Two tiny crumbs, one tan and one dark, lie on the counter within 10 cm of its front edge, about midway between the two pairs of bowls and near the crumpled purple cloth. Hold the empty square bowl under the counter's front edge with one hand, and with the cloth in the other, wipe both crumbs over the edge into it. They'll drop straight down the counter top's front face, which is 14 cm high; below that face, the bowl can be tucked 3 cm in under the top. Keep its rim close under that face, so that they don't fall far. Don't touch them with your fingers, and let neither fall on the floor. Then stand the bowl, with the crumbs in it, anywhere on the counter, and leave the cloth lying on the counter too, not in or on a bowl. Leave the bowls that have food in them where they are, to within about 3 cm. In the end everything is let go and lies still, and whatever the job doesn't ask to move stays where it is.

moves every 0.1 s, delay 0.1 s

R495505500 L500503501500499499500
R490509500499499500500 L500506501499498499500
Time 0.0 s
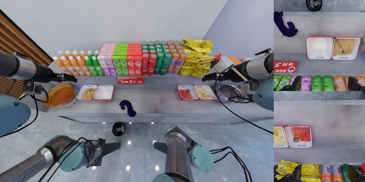C557 R606588331503587549400503501088 L398591330501588547400501500087

R474523499497499500500 L500514503498494497500
R461535499495498500500 L499522505497491495500
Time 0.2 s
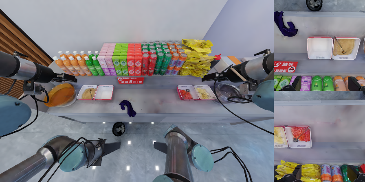C557 R604589331503588548400503501088 L398591330501588547400501499087

R444549498493497499500 L499534507496486493494
R432560498492496499500 L498543509495482490494
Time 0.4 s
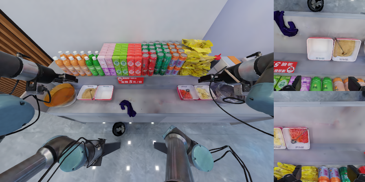C557 R599594331502589546400503500088 L398594330501589545400503495087

R423568498492496499500 L498554511493477488490
R418573498491495499500 L498562513492474486490
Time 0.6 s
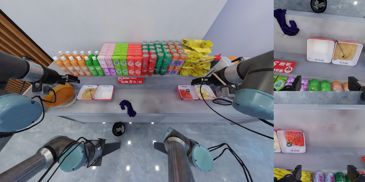C557 R591601330502590543400503498088 L398599331501590544401507487082

R416576497491495499500 L498567514491471485491
R414577497490495499500 L498571514491470485492
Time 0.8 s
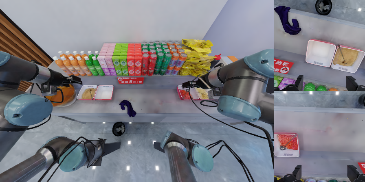C557 R581610330501592540400503496088 L397607333502591541404513476078

R414577496490495499500 L498572514491469484491
R413577496490495499500 L498573514491469484492
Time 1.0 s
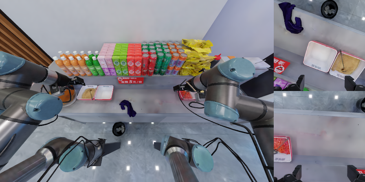C557 R570619330501593536400503493088 L397616335503593537409518463074

R413577496490495499500 L498573514491469484491
R413577496490495499500 L498574515491469484492
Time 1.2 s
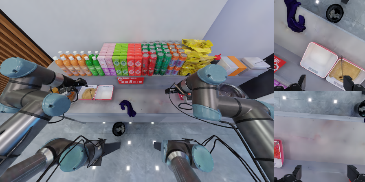C557 R560629330500595532400503491088 L397624337504594534416522451070

R413577496491495499500 L497574515491469484491
R413578496491496499500 L497574515491469484492
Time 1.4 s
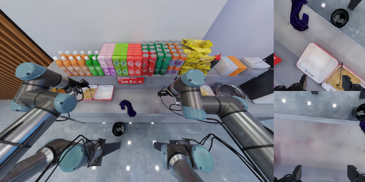C557 R549638330500596528401503489088 L397633339507595532425525440066

R414578495491496499500 L497573514491469484491
R414578495490496499500 L498573514491469484492
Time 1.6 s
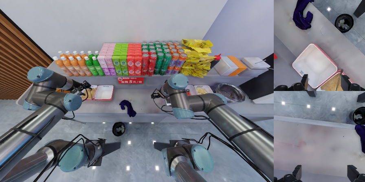C557 R539647330500597524401503487088 L396642341509595529435528429062

R414578495490495499500 L498573514490469484491
R414577496490495499500 L498573514490469483492
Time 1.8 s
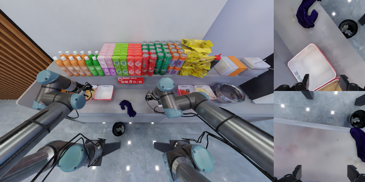C557 R529656329500598520401503485088 L396651342512596527446529421058

R413577497490495499500 L498571514491470484492
R413577497490495499500 L498569513491471484493
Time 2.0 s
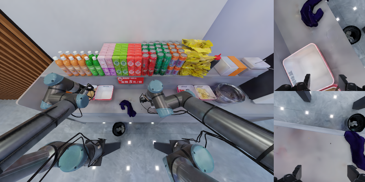C557 R518666328500599516401502483088 L396659344515596525459529413054

R413577497490495499500 L498563512492473486493
R414576497491495500500 L498558511493476487494
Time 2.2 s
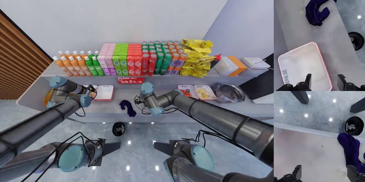C557 R508675328500599511402502481088 L396667346519595524472528408051

R419572497491496500500 L499551510494479489494
R425567497492496500500 L499545509494481490495
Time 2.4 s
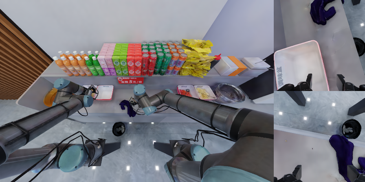C557 R498684328500600508402501479088 L396674347521595523483527405047

R436558497493497500500 L499537507495484492500
R445549498494497499500 L499531506496487493500
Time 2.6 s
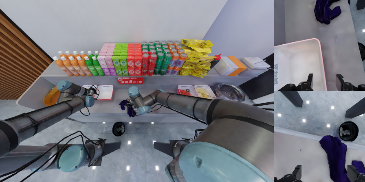C557 R489692328500600504403501477088 L396679348523595522491525404045

R458537498495498499500 L499523504497490495500
R469528499497498500500 L500518503498493496500
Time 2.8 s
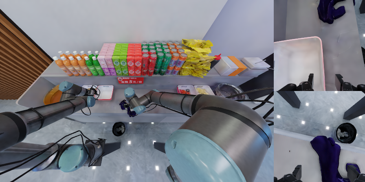C557 R483697327500600502403500476088 L395683349525594522497524403045

R480518499 L500512501499495498500
R488511499 L500507501499497499500
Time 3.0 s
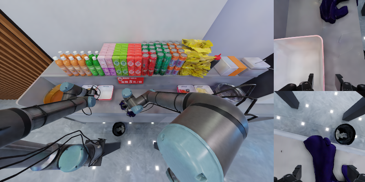C557 R480700327500600500403500475088 L395684350525594522500523403045

R493505500 L500504500
R496503500 L500502500
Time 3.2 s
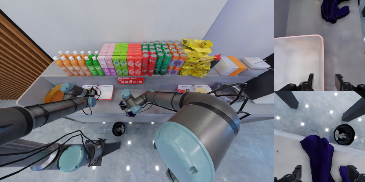C557 R478701327500600500403500475088 L395685350525594522501523403045

R498501500
hold
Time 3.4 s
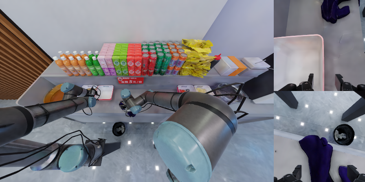C557 R478702327500600500403500475088 L395685350525594522501523403045

hold
hold
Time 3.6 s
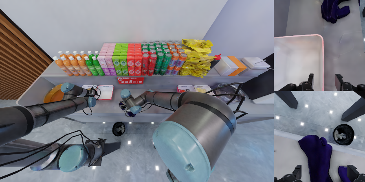C557 R478702327500600500403500475088 L395686349525594522501522403045

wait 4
R503505501500498499500 L501504501
R505511501500497499500 L502508502
R508523502500494499500 L505518504
R510533503500491500500 L507527506
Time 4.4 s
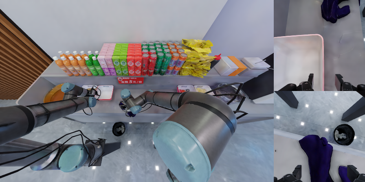C557 R478703327500600500404500473088 L396687350525594522501523403045

R509539503499492500500 L509532507
R508541502499494500500 L510534507
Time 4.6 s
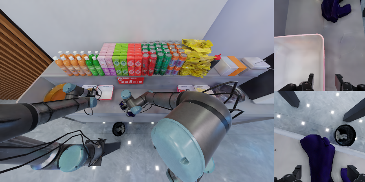C557 R480707328500600500405500470088 L397690351525594522501523403045

R505538501499496500500 L509534507
R503535500 L509533507
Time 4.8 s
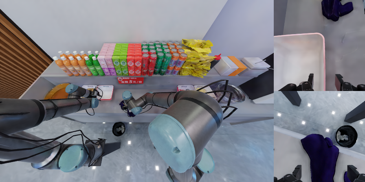C557 R480711328500600500405500468088 L398694352525594522501523403045

R502529499 L508531506
R501525499 L508530506
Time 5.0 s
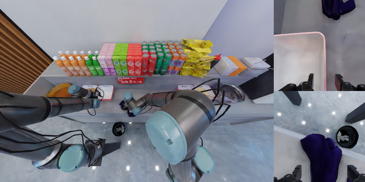C557 R481715328500600500406500467088 L399698353525594522501523403045

R501521499 L507524505
R500518499 L505520504
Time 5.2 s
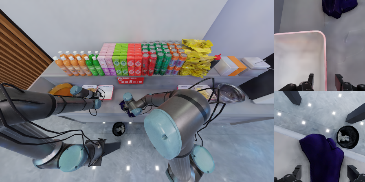C557 R481718328500600500406500467088 L400701353525594522501522403045

R500513499 L503513503
R500509499 L502508502
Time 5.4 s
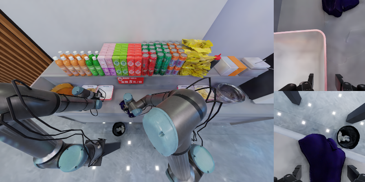C557 R481720328500600500406500467088 L400704354525594522501522403045

R500506499500500500475 L501504501500500500460
R500504499500500500475 L501501501500500500460
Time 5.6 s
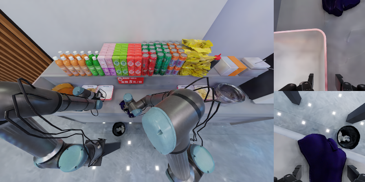C557 R481720328500600500406500467088 L401705354525594522501522403045

R500503499500500500475 L500500500500500500460
hold
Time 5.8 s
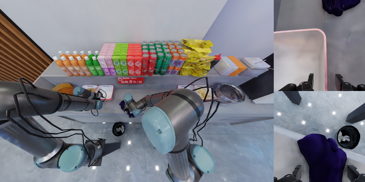C557 R481721328500600500406500467077 L401705354525594522501522403031

R500501500500500500486 L500500500500500500469
R500500500500500500488 L500500500500500500484
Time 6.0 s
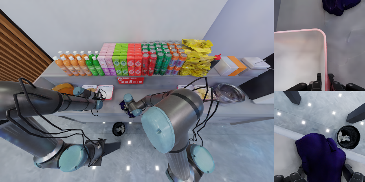C557 R481721328500600500406500467075 L401705354525594522501522403006

R500500500500500500488 L500500500500500500494
R500499500500500500488 L500500500500500500494
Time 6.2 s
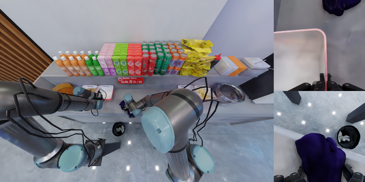C557 R481721328500600500406500467075 L401705354525594522501522403006

L500500500500500500494
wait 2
R500499506500496500490
R500499513500491500490
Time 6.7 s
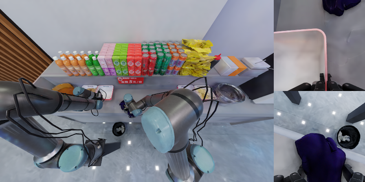C557 R481721328500600500406500466075 L401705354525594522501522403006

R500499528500482500490
R501499543500474500490
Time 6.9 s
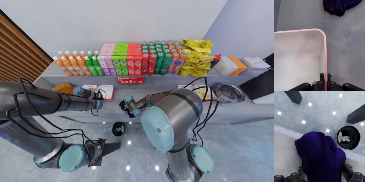C557 R481721329500600500407500462075 L401705354525594522501522403006

R502499550500463500490 L502494499
R503498553500455500490 L504487498
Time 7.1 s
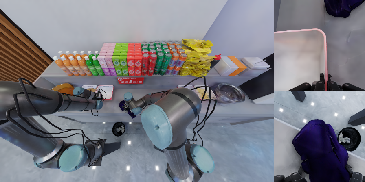C557 R481722334500600499413500451073 L401705354525594522501522403006

R505498553501449500490 L510476492
R506499551500445500490 L516466488
